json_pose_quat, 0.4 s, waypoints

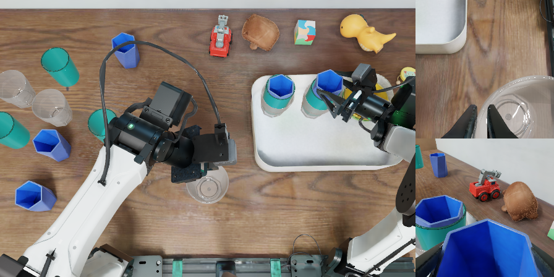R 432 -251 147, 63 75 -18, 77 -64 1, 60. L 212 35 212, -4 -62 -79, -100 -1 6, 10. Camera 35 51 906, 32 -1 -95, -1 -100 1
{"right": {"position": [0.432, -0.251, 0.147], "rotation": [0.266, -0.694, -0.330, -0.582], "gripper": 0.060}, "left": {"position": [0.212, 0.035, 0.212], "rotation": [0.249, 0.679, -0.658, 0.212], "gripper": 0.010}}

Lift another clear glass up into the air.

{"right": {"position": [0.427, -0.249, 0.138], "rotation": [0.270, -0.699, -0.324, -0.578], "gripper": 0.080}, "left": {"position": [0.242, 0.032, 0.214], "rotation": [0.221, 0.696, -0.652, 0.205], "gripper": 0.000}}
